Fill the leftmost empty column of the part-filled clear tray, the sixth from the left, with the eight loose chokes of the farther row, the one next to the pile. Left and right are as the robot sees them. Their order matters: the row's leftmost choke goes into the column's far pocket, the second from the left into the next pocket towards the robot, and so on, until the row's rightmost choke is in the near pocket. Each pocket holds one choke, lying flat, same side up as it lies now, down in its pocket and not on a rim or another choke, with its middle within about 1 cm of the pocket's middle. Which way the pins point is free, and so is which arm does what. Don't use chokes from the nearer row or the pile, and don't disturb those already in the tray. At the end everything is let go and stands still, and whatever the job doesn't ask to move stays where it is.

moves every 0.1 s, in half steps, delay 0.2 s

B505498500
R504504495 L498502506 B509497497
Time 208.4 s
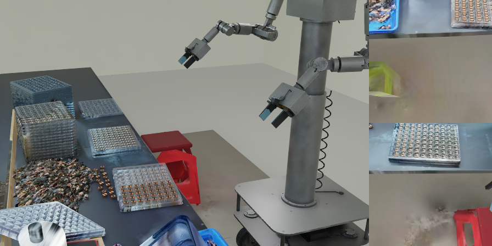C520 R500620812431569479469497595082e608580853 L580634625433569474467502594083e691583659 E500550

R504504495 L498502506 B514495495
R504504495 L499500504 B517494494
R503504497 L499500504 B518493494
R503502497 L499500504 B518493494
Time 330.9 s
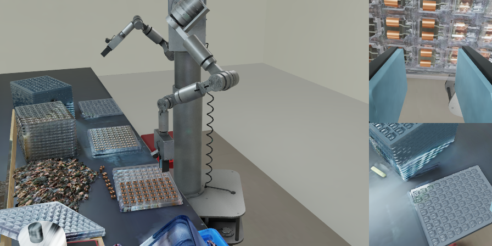C520 R380620892428569506506497600082e479612894 L480702661500600499468501595031e534601644 E500550

L406528510496504502500e432552545
L387526519496504502500e412556554
L369518533498506504500e396552560
L364506544500510502500e385542565
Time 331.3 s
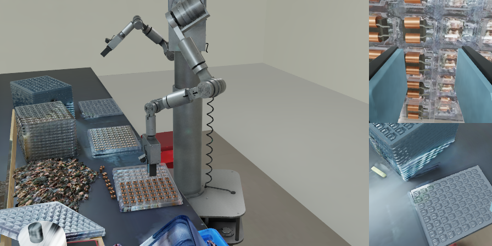C520 R380620892428569506505497600082e479612894 L464707662500600494470505595031e522610652 E500550

L356494556502510500500e373530567
L357480566504512500500e371514567
L361466570506516500500e373500565
L373458573506516500500e384488561
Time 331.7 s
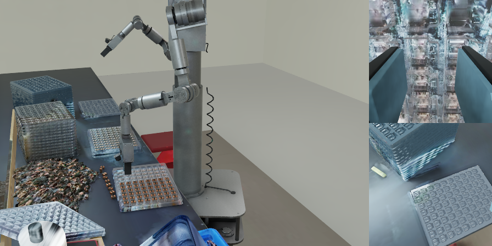C520 R380620892428569506505497600082e479612894 L436708671500600494477506597031e497618666 E500550

L391454567504514502500e398480554
L408452560504514502500e418476545
L434462545504512500500e437478533
L459474528502506502500e463486520
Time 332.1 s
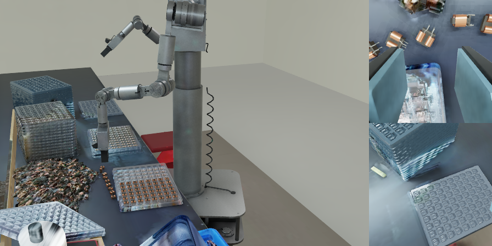C520 R380620892428569506505497600082e479612894 L412700686500600498489502599031e474616678 E500550

L484490511e488496507
hold
hold
hold
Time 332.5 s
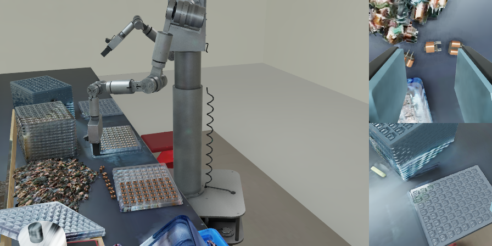C520 R380620892428569506506497600082e479612894 L404695691499600499493501600031e467613682 E500550

hold
L500512500
L500524500
L500526500
L500524502
L500522502
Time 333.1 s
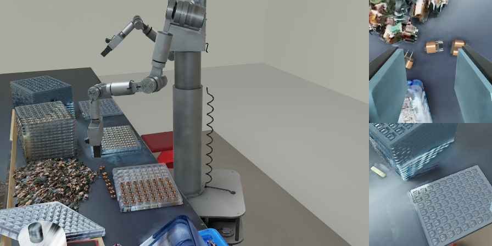C520 R380620892428569506506497600082e479612894 L405699690500600499493501600031e466613682 E500550

L502520502500498500500
L500518500
L500516500
L500514502
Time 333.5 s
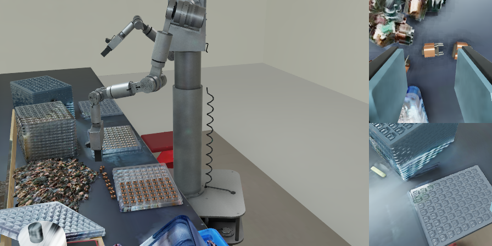C520 R380620892428569506506497600082e479612894 L405704691500600499492501600031e466613683 E500550

L500514502
L500510500
L500510500
L500510500
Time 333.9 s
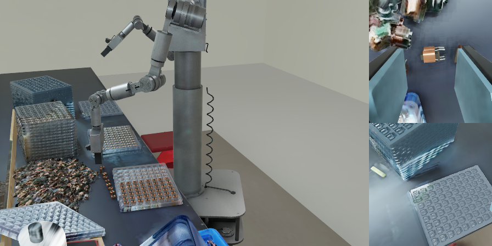C520 R380620892428569506506497600082e479612894 L405706691500600499492501600031e464612683 E500550

L500508500
L500508502
L500508500
L500508500
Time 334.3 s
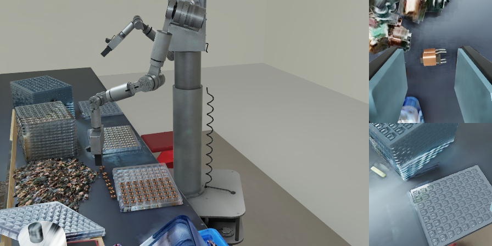C520 R380620892428569506506497600082e479612894 L405708691500600499492501600031e464612684 E500550

L500506500
L500504500
L500506500
L498506500
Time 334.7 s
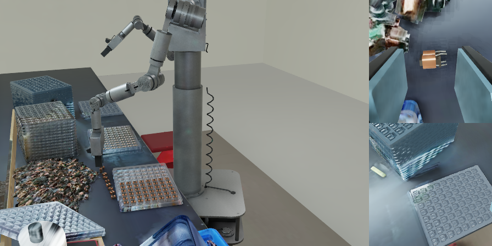C520 R380620892428569506506497600082e479612894 L405710691500600499492501600031e463611684 E500550

L498504500
L500504502
L500506502
L500506500
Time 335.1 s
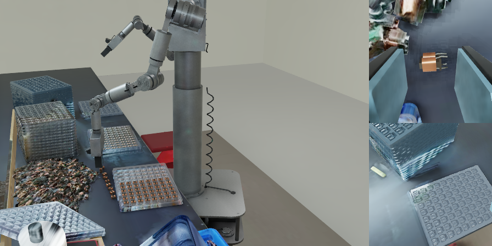C520 R380620892428569506506497600082e479612894 L405711691500600499492501600031e462611684 E500550

L500504500
L500504500
L500506500
L500504500
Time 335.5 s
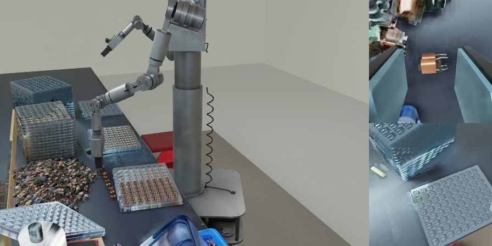C520 R380620892428569506506497600082e479612894 L405712691500600499492501600031e462611684 E500550

hold
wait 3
L496506500500498500500
L494510500
L494508500
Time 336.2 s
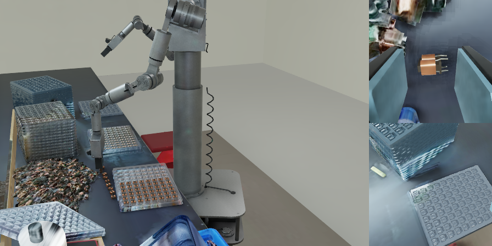C520 R380620892428569506506497600082e479612894 L405713691500600499492501600031e461610685 E500550

L498508500
L500510500
L500510500
L500508500
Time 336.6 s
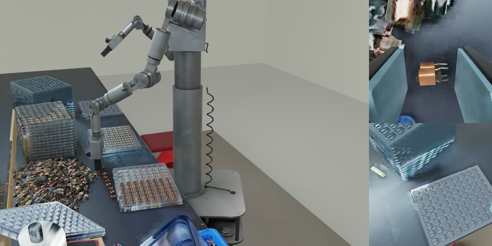C520 R380620892428569506506497600082e479612894 L404714691500600499491501600031e459609686 E500550

L500506500
L500506500
L500506500
L500506500
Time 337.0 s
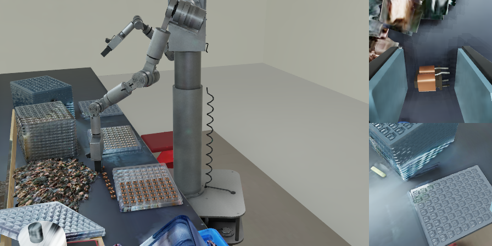C520 R380620892428569506506497600082e479612894 L404716691500600499491501600031e457608686 E500550

L500504500
L500504500
L500504500500498500485
L500500500500498500485
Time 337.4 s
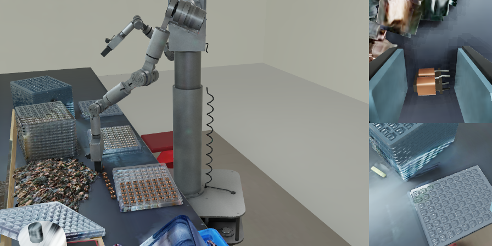C520 R380620892428569506505497600082e479612894 L404717691500600499491501600031e456607687 E500550

L500500500500500500494
hold
hold
hold
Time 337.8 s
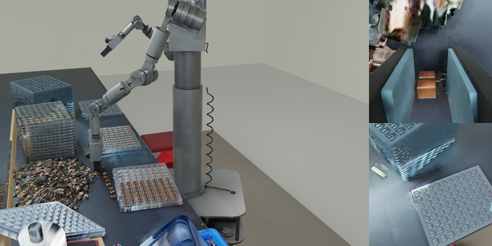C520 R380620892428569506505497600082e479612894 L403716691499600499491501600020e456607687 E500550

L500492500500500500506
L500484500
L500492500
hold
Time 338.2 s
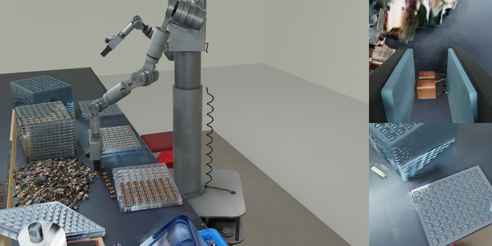C520 R380620892428569506505497600082e479612894 L403715692499600499491501600020e456607686 E500550

hold
hold
L500500498496500512500
L502500498493500526500
L510504500491498528500
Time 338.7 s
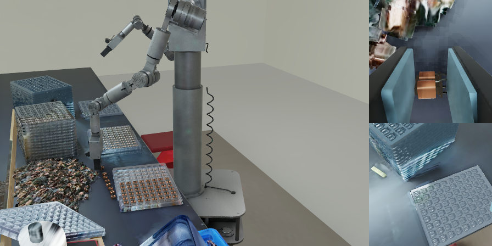C520 R380620892428569506505497600082e479612894 L402714692497600499491501600020e460609686 E500550

L510504498491498530500
L510502500493500526500
L512502501493500520500
L510504504495498518500
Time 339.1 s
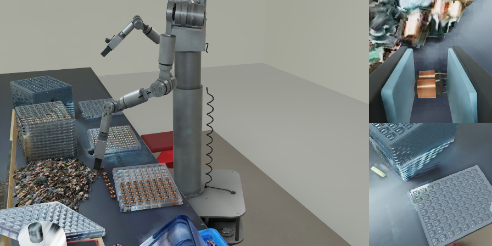C520 R380620892428569506506497600082e479612894 L403714690475596492489506599020e478618685 E500550

L508502502495498520500
L506500498493498524500
L508502500493498524500
L510504502495498520500
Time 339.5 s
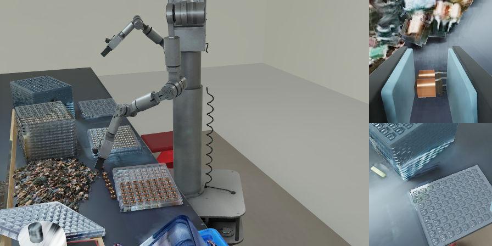C520 R380620892428569506506497600082e479612894 L403713690459590486487509599020e489621686 E500550

L506502502495498518500
L504502502495498518500
L504504500497500520500e517502487
L504502500499500520500e511502475
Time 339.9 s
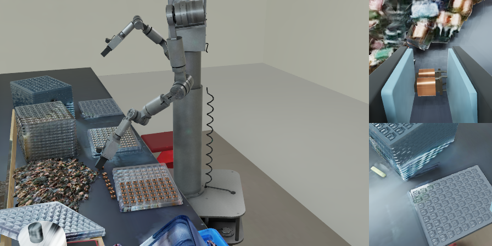C520 R380620892428569506506497600082e479612894 L403713690444581482484511598020e497622689 E500550

L506504496497502518500
L504504498497502516500
L502504498498502508500
hold
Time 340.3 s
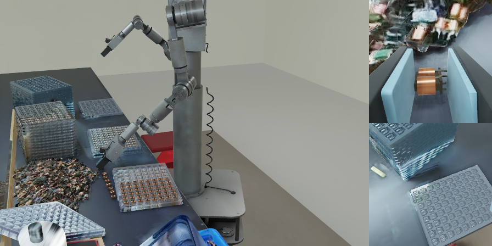C520 R380620892428569506506497600082e479612894 L403713691433572481482509598020e500622687 E500550

hold
hold
hold
L500502500
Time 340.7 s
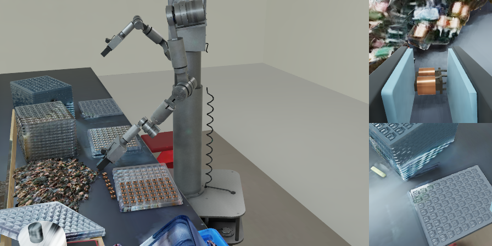C520 R380620892428569506506497600082e479612894 L404713690431570481482509598020e499622685 E500550

L498506500
L498504500500500500514
L500502500500500500508
hold
hold
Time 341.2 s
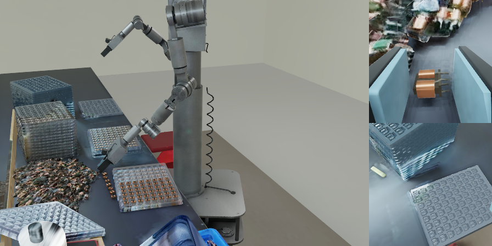C520 R380620892428569506506497600082e479612894 L405714690431570481482509598029e499622685 E500550

hold
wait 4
L500488500
L500476500
L502476500
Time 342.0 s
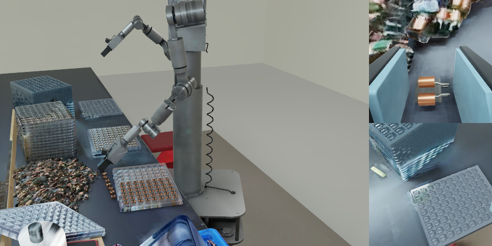C520 R380620892428569506506497600082e479612894 L404714690431570481482510598028e499622685 E500550

L502476500
L500472500
L502480500
L502494500
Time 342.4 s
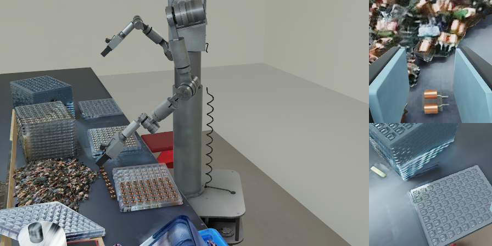C520 R380620892428569506506497600082e479612894 L403708690431570481483510598028e503622686 E500550

Le496502490
Le496502490
hold
hold
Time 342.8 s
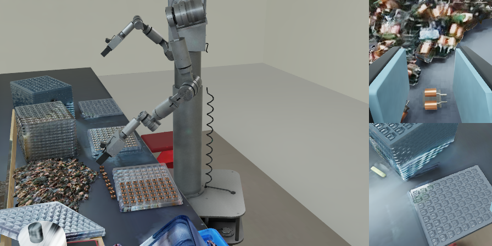C520 R380620892428569506506497600082e479612894 L404706690431570481482509598028e505622686 E500550

hold
L506500494e504500498
L519500479500496500500e518500489
L538496458498494498500e535498478
L556492444498492498500e553494466
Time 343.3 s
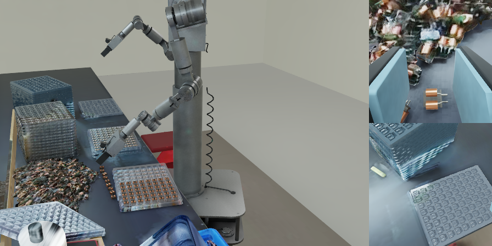C520 R380620892428569506506497600082e479612894 L405705689431570481482509598028e507621685 E500550

L569486433498492498500e566488457
L581478424498492496500e576480449
L589470426500492496500e584470444
L597464430500494494500e587460440
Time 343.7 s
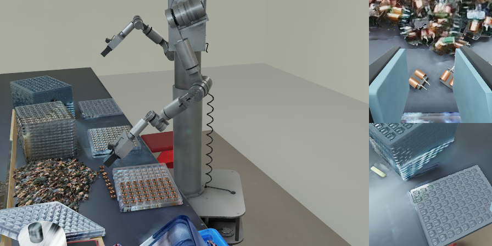C520 R380620893428569506506497600082e479612894 L417702677433570476476510596028e519619677 E500550

L595454438502496494500e585452438
L592448450506498494500e581442438
L586446462506500492500e573438441
L581442474508502492500e565434441
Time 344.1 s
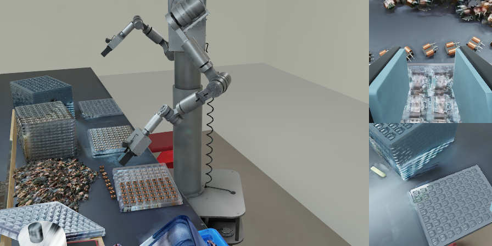C520 R380620893428569506506497600082e479612894 L434694664436572474472510595028e534612666 E500550

L572442489510502492500e556432447
L562446495510502492500e544436452
L550452504510504494500e532442459
L540462506508504494500e525452467
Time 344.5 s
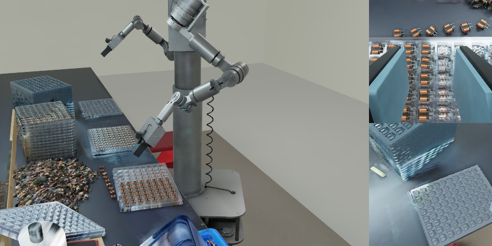C520 R380620893428569506506497600082e479612894 L452680658441578479473505596028e549597653 E500550

L530472507506502494500e515466477
L518484505e507480486
L506496502e504492494
hold
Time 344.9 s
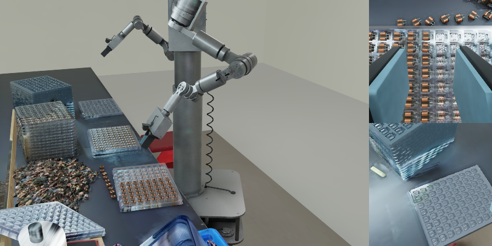C520 R380620893428570506506497600082e479612894 L459672659443581484475501597028e554588647 E500550

hold
hold
hold
hold
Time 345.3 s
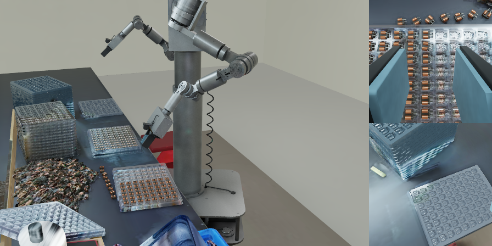C520 R380620893428570506506497600082e479612894 L460672659444581484475501597028e554587646 E500550

hold
hold
hold
hold
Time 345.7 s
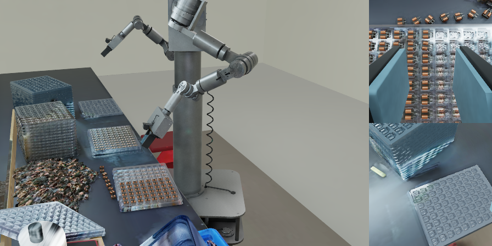C520 R380620893428570506506497600082e479612894 L460672659444581484475501597028e554587646 E500550

hold
hold
hold
hold
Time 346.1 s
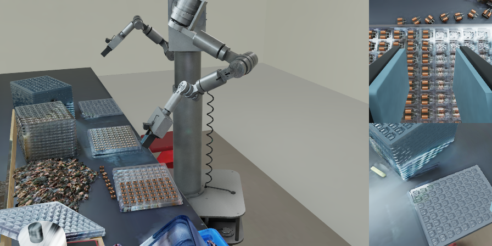C520 R380620893428570506506497600082e479612894 L460672659444581484475501597028e554587646 E500550

done
